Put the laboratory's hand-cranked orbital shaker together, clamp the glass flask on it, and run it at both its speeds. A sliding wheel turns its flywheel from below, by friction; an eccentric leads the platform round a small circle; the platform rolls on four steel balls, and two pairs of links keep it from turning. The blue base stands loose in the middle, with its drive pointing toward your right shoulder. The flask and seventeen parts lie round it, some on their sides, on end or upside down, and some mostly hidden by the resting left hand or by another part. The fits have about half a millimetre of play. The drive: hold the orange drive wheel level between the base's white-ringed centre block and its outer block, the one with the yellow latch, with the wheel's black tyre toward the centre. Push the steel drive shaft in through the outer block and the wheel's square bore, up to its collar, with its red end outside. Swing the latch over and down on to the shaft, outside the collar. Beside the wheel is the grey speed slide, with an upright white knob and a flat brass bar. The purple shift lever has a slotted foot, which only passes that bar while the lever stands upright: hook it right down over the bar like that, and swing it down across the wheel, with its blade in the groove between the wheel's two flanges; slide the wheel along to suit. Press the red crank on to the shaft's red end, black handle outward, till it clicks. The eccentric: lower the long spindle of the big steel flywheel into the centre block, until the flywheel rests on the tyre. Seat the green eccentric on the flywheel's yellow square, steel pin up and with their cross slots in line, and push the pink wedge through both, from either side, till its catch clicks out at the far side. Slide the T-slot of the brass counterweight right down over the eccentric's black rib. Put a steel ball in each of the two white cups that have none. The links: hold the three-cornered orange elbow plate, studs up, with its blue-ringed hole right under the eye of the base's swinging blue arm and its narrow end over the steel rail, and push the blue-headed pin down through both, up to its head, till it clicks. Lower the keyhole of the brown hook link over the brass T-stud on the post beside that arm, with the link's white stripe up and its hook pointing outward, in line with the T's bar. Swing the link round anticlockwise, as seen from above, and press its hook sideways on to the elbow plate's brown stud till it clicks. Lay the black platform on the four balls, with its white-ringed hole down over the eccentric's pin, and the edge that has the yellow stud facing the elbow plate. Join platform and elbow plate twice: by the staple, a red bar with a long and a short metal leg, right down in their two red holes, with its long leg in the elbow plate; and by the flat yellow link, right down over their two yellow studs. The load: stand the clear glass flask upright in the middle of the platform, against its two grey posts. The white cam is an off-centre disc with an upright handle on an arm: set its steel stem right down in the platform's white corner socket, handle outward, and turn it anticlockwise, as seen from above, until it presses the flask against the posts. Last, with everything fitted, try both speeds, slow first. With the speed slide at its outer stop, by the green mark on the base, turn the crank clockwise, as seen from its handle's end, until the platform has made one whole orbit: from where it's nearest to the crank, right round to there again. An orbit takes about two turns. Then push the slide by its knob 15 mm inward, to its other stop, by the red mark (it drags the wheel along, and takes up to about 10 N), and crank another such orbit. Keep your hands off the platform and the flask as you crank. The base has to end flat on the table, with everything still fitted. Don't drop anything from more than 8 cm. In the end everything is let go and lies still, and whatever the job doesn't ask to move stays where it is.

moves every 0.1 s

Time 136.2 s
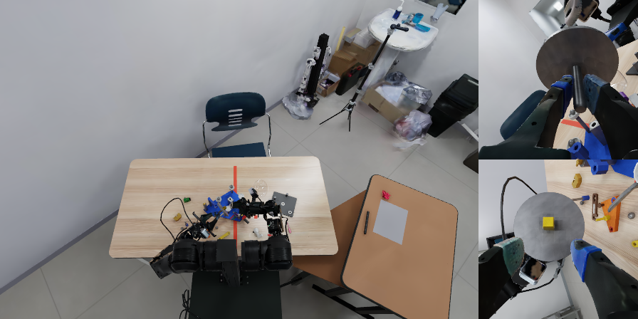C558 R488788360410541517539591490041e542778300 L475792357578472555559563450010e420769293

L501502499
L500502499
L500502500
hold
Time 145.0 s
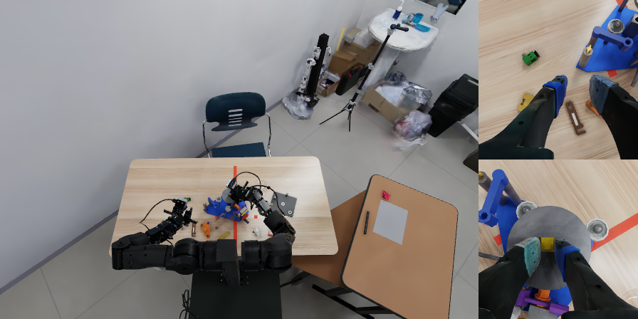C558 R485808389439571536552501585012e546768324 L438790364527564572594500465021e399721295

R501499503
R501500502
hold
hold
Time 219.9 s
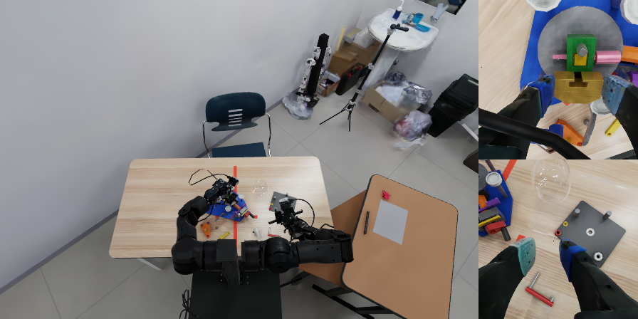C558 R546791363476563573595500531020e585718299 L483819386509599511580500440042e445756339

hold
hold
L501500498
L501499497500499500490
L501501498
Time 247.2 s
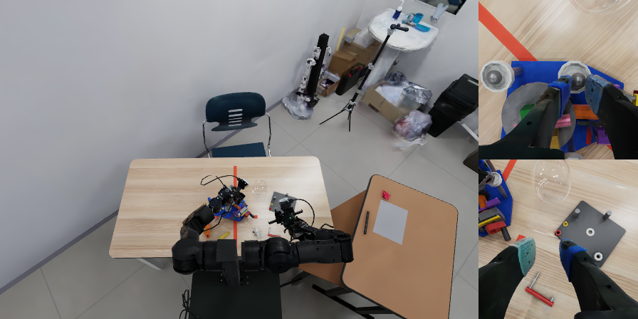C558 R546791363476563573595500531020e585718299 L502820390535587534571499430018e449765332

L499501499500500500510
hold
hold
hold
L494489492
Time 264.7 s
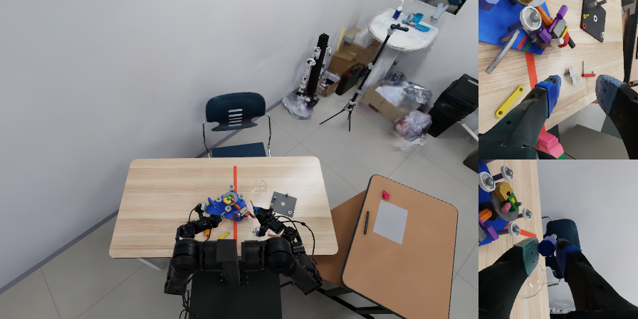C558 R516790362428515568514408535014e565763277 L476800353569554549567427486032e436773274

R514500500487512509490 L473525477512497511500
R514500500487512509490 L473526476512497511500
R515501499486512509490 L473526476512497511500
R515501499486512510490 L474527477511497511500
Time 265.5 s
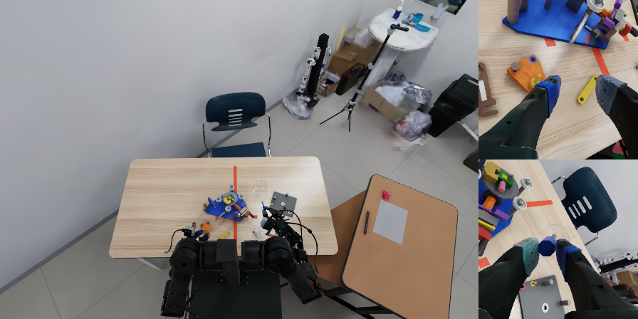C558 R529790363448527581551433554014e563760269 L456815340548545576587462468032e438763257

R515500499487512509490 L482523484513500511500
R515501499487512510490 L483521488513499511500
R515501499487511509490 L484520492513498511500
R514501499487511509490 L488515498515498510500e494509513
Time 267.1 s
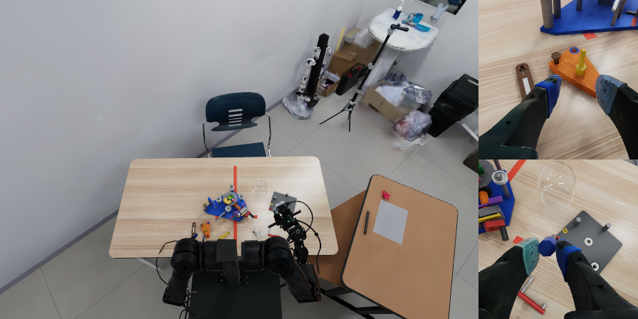C558 R544792362473559576592493538014e561761268 L449829341535526590593500464032e437770267

R507499501489510507490
R504498502493506505490
R502498502
hold
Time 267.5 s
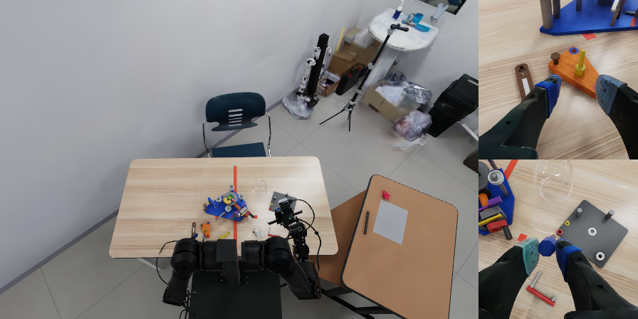C558 R545792362475564573595501532014e562762270 L449829341535526590593500464032e437770267

hold
hold
L505502507500499500489
L509504512501499500489
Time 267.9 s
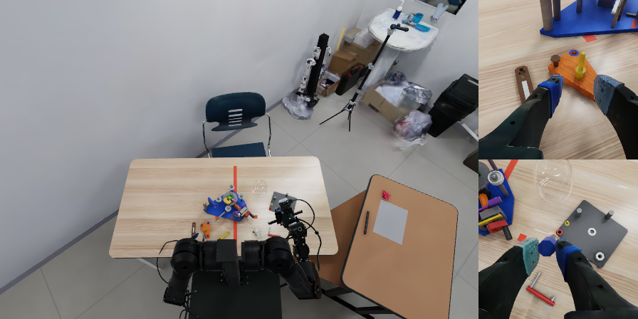C558 R545792362475563573595501532014e562762270 L450829342534525590593500464026e438771267

L511505514501500499493
L508504511
L505503509
L503503508
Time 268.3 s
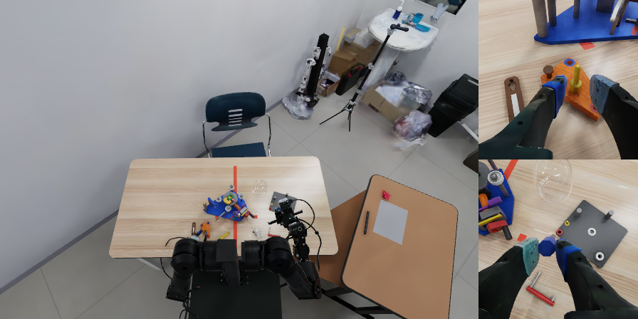C558 R545792362475564573595500532014e562762270 L453830346535524591593500464022e439773271

L503504507
L503503507
L502503505
L501502505
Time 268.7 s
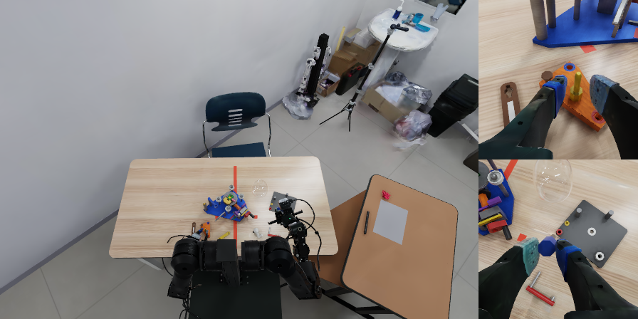C558 R545792362475564573595501532014e562762270 L454831349535524591593500464022e440774272

L501503504
L501502503499500500478
L500502501499500500478
L500501500499500500490
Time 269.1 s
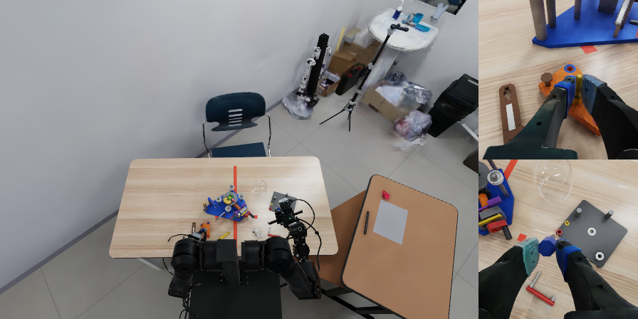C558 R545792362475564573595501532014e562762270 L454831350535524591593500464006e440774273

L500501500500500500494
L500501499499500500494
L500501499499500500494
L500502499
L499502499
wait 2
R488500501499492498490 L498489496
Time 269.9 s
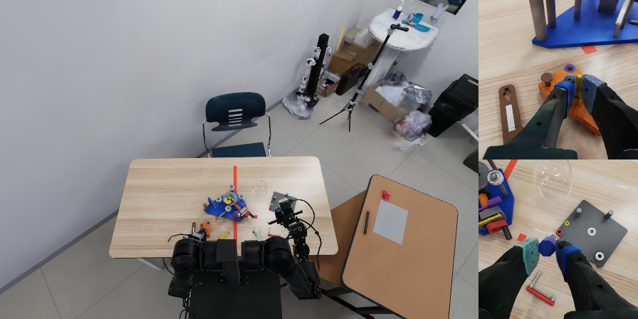C558 R545791362475564573594500533014e563762271 L454831350535525590593500464006e440774272

R475501502497484497490 L496477494498499500494
R469499504497482496490 L501467496499496500494
R471497505498485496490 L504464501500494500494
R475496505499488497490 L508468503501494499494
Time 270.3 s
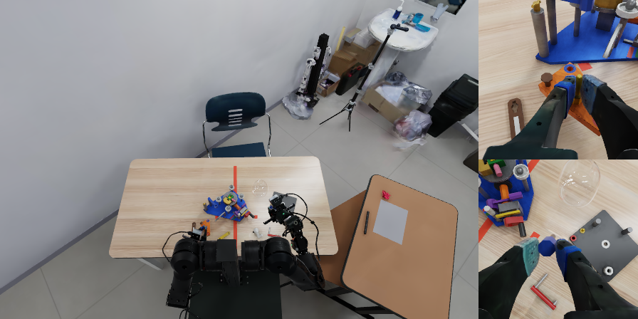C558 R535791364464568564586497551014e567763279 L456820350531527591595500468006e441770264

R472495505499488498490 L511470506501494499494
R469495506499487497490 L514469509501494499495
R469495506499488497490 L515467511502494498495
R467495507499488497490 L517471512502492498495e508497495
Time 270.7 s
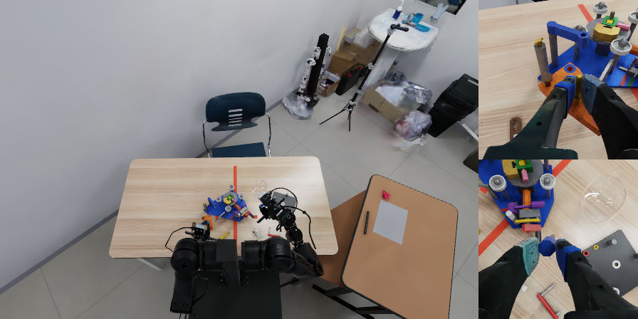C558 R524790366457572555575494566014e567765290 L459809354521527594598500478006e446768260

R464496507498487497490 L521474513501491499495e509500498
R464496507498488498490 L524475512500493498495
R464496507499488498490 L522488514501491498495
R462496507499487498490 L520502515501489498495
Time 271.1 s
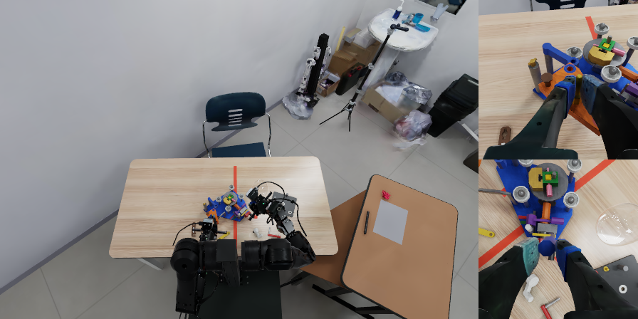C558 R510789368452575545563494577014e562768303 L467803359509528596600499491006e452769261

R462496507498487498490 L522509515501490498495e512514519
R462497507498487498490 L515513511502493498495e497513519
R461498507498487498490e484495536 L510518507
R463499506498488498490e486492535 L502520504501499501495
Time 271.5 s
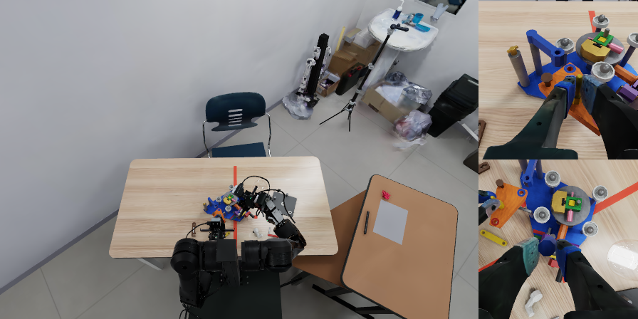C558 R496788371448578534549495587014e555769316 L473811361502529596600497499006e454773266

R465500507499487497490 L500510504
R462501506498486497490 L499501504e486504508
R466502504498488497490 L499497503e482503508
R467503505498487497490e482485529 L502496502502503501495
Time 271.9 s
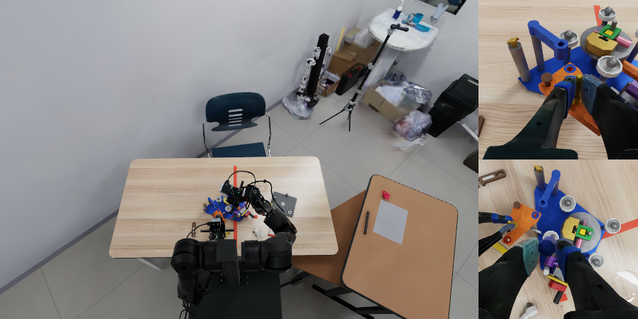C558 R482789373446581522533496594014e546766327 L472813362500530596600497501006e451774269

R466506505497485496490e481480531 L499496502
R474504506498488497490 L499497502
R478505504498489497490
R479508502498488497490 Le490501505
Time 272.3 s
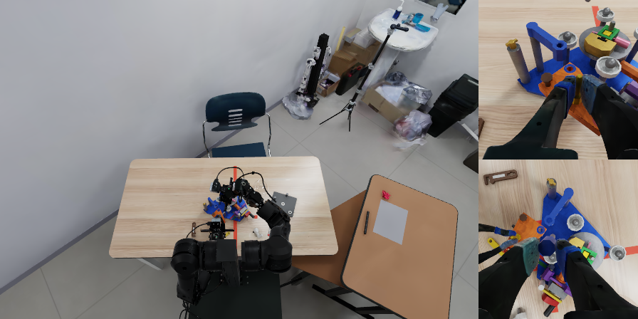C558 R473791375448585510516498599014e540760336 L472813362500529596600498500006e450774269

R479508502498489498490e486482517 Le490501505
R486505501499493499490e495482514
R496507502500496498490
R497509500
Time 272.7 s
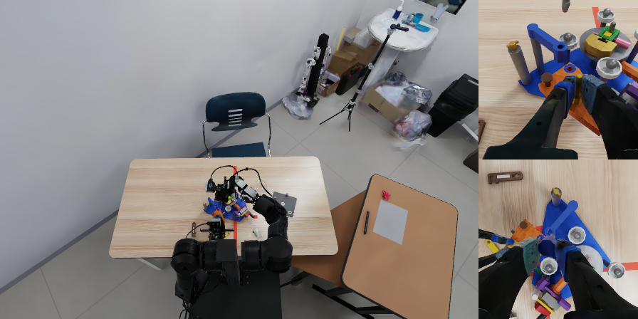C558 R469794376448586505508499600014e537755340 L472813362501529596600498500006e448775270

R496510498
R495509498500498500490e500493505
R495509498500497500490e501491506
R498507500
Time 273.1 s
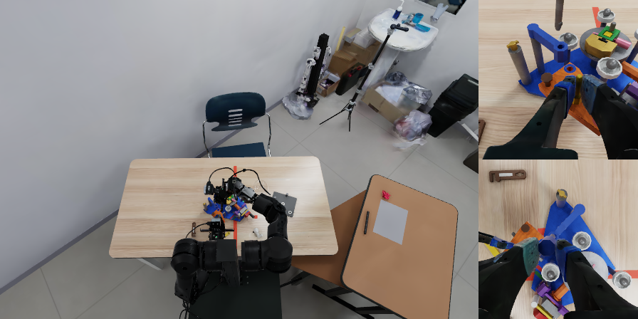C558 R467797375449586503504500600014e536754341 L472813362501529596600498500006e448775270

R499507501500499499490
R498506500
R498504499
R497500498
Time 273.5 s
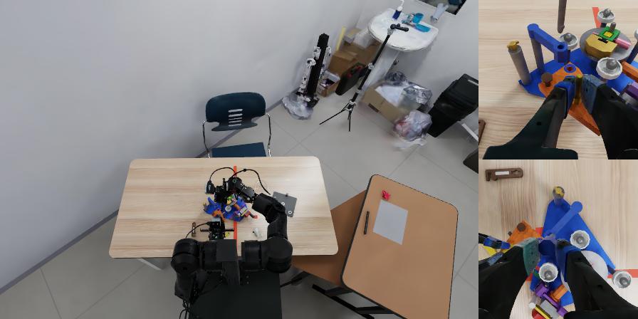C558 R467799376449586502505500600014e536753341 L472812362501529596600498500006e448775270

R498500498
R498500498
R498501499
R498501499
R498500499
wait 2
L502501501503499501495
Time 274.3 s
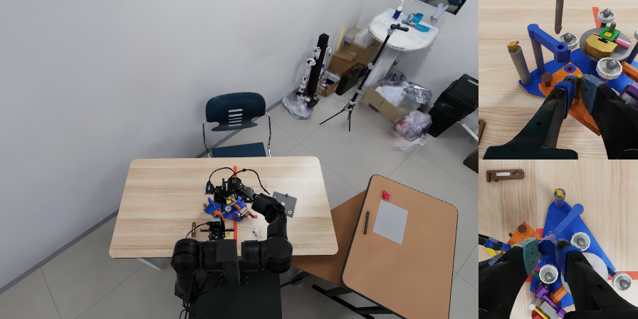C558 R467799376449586502504500600014e536753341 L472812362501527596600498500006e448775270

L504502502505499502495
L504505501
L501504501
hold
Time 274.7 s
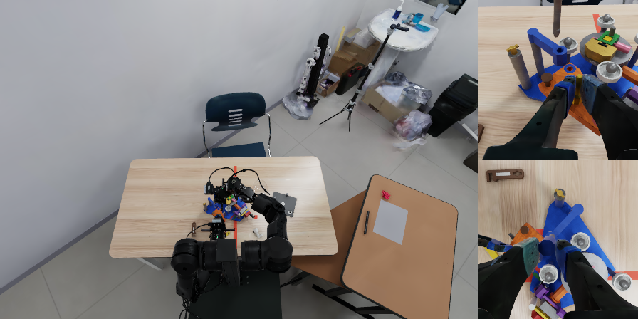C558 R467799376449586502504500600014e536753341 L472813363499524597600500501006e449775271

hold
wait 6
L500501501
hold
L499500501
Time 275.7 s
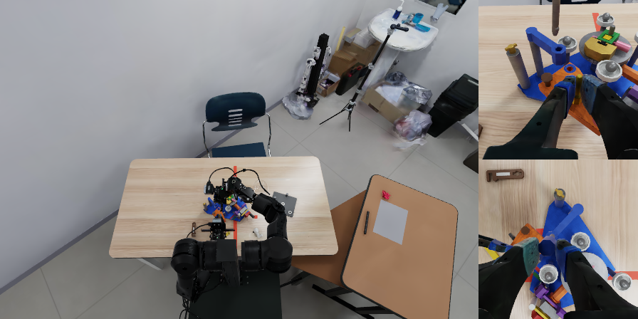C558 R467799376449586502504500600014e536753341 L473813363500524597600500500006e449776272

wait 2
L498500502e493501504
L497500503e492501505
L495500505
L493500505
